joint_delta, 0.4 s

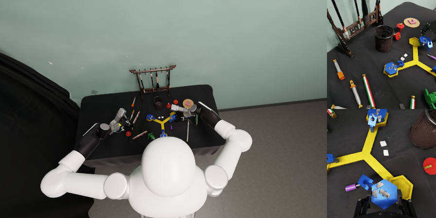R joints 75 42 -98 -73 49 20 40, 503 -99 55, 15 59 -79, 97 -24 0, 48. L joints -92 80 113 -106 -70 21 -19, 449 256 151, 50 -51 -70, -71 -70 0, 56. Camera 0 -2 1267, 44 0 -90, -5 -100 -2

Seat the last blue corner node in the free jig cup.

R488485523513540554441457
